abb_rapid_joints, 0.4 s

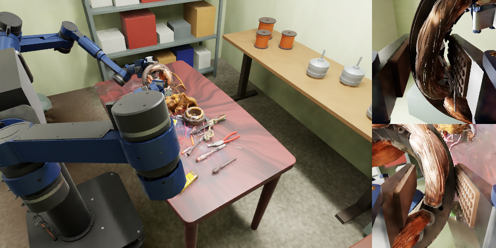R joints 4 30 -119 -100 -20 -60, 468 -41 332, 35 76 -55, -36 -44 -83, 32. L joints 25 57 -76 -53 -65 57, 488 7 417, 6 -89 44, -8 -45 -89, 28. Camera 120 -840 918, 39 64 -66, 85 -52 0
T_ROB_R: MoveAbsJ [4.1,29.9,-119.4,-99.9,-20.0,-60.4], vmax, fine, tool0;
T_ROB_R: g_MoveTo 32.4;
T_ROB_L: MoveAbsJ [25.1,57.4,-76.1,-53.1,-65.3,56.5], vmax, fine, tool0;
T_ROB_L: g_MoveTo 28.3;

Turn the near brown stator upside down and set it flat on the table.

T_ROB_R: MoveAbsJ [4.1,30.0,-119.4,-99.9,-20.1,-60.4], vmax, fine, tool0;
T_ROB_R: g_MoveTo 0.0;
T_ROB_L: MoveAbsJ [25.2,57.5,-76.0,-53.0,-65.4,56.2], vmax, fine, tool0;
T_ROB_L: g_MoveTo 59.7;
